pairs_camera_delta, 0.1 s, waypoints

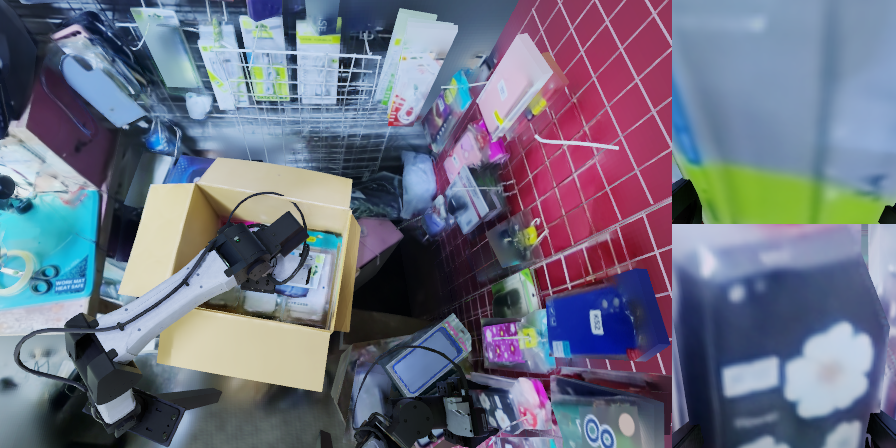R 294 351 707, 100 -3 7, 6 92 -38, 70. L -153 85 811, -8 13 99, -15 98 -14, 73. Camera 963, 4 -38 -92

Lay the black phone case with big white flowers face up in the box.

R: position x=+0 y=+0 z=+0 rotation rx=-0.3 ry=+0.1 rz=+0.1 grip=-7 | L: position x=-1 y=+2 z=+3 rotation rx=-0.8 ry=-0.9 rz=+0.4 grip=-7
